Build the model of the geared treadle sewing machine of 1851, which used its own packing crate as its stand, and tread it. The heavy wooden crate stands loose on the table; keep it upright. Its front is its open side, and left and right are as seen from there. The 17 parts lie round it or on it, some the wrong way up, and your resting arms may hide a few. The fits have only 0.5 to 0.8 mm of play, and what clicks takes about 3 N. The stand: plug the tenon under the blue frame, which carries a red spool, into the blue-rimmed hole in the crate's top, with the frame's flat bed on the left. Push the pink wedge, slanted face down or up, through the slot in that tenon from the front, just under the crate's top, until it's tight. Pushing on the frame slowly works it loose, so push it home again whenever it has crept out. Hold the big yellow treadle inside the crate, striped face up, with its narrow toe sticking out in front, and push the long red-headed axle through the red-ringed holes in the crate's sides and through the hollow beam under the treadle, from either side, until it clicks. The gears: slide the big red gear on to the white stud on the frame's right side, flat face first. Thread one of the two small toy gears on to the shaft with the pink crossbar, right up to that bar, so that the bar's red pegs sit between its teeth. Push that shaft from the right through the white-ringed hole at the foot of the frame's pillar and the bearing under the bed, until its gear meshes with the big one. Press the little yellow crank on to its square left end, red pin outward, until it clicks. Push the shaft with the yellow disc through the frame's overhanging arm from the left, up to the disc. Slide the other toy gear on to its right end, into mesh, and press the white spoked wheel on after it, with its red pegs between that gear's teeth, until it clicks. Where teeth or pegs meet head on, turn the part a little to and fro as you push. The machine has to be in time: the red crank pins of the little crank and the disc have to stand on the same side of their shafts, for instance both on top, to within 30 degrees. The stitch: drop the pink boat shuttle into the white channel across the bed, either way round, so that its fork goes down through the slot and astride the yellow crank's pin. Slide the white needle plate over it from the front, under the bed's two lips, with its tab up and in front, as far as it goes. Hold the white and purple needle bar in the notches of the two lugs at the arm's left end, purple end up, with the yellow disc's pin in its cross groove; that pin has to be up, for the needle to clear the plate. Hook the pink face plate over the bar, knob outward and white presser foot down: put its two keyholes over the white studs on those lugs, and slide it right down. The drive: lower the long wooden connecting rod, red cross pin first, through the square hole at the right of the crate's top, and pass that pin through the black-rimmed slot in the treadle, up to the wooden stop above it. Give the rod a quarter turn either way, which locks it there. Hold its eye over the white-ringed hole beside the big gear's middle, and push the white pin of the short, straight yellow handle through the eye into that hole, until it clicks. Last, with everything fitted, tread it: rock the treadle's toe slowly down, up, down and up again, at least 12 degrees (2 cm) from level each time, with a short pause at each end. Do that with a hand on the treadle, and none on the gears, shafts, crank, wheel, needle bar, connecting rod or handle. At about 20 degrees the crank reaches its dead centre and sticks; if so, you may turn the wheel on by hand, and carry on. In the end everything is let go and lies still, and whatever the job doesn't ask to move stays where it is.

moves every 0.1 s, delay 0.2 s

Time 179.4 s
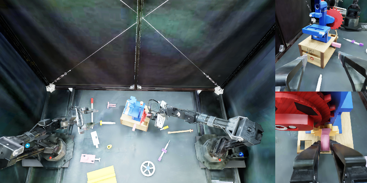C563 R523777352431569521526497597015 L455761343597507523523498403059

hold
R500500500
hold
hold
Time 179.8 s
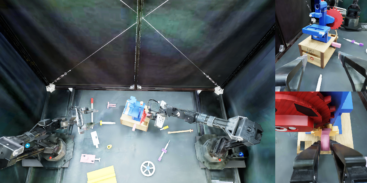C563 R523777352431569521526496597015 L455761343597507523523498403059

hold
L510507521499494507481
L520515542497487515481
L531523549493483523489
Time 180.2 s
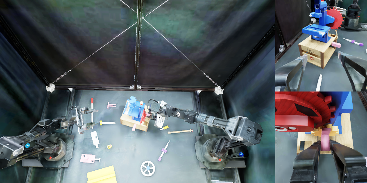C563 R523777352431569521526496597015 L455762344597508525525498403055

L535526546490481527500
L535530523485483531500
L533532503481485532500
L527531476480489532500
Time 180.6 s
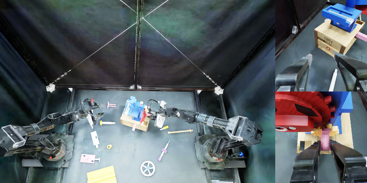C563 R523777352431569521526496597015 L463773359582540541545498411041

L522528459480493532500
L515522441479497529500
L510517434480501527500
L504510431483504525500
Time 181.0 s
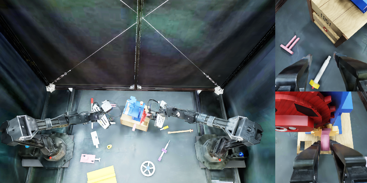C563 R523777352431569521526496597015 L470787351552578535558498419041

L501506431484506524500
L496503431485507522500
L492502433486508521500
L491504449490506516500
